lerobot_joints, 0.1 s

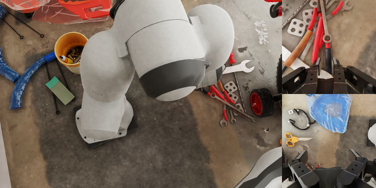R joints -1 -41 1 -154 0 112 45, 326 -211 320, -1 -2 -100, -100 0 1, 85. L joints -28 9 20 -158 -88 161 95, 360 177 38, 16 -29 -94, -89 -45 -2, 24. Camera 16 -5 1072, 10 23 -97, 92 -40 0
{"right_j1.pos": -1.0, "right_j2.pos": -40.9, "right_j3.pos": 0.8, "right_j4.pos": -153.5, "right_j5.pos": -0.2, "right_j6.pos": 111.8, "right_j7.pos": 44.8, "right_grip.pos": 100, "left_j1.pos": -28.0, "left_j2.pos": 9.3, "left_j3.pos": 20.0, "left_j4.pos": -157.8, "left_j5.pos": -87.6, "left_j6.pos": 161.3, "left_j7.pos": 95.1, "left_grip.pos": 28}

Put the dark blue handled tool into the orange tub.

{"right_j1.pos": -1.0, "right_j2.pos": -40.9, "right_j3.pos": 0.8, "right_j4.pos": -153.5, "right_j5.pos": -0.2, "right_j6.pos": 111.8, "right_j7.pos": 44.8, "right_grip.pos": 100, "left_j1.pos": -27.9, "left_j2.pos": 12.1, "left_j3.pos": 19.4, "left_j4.pos": -156.1, "left_j5.pos": -90.5, "left_j6.pos": 160.1, "left_j7.pos": 96.7, "left_grip.pos": 28}
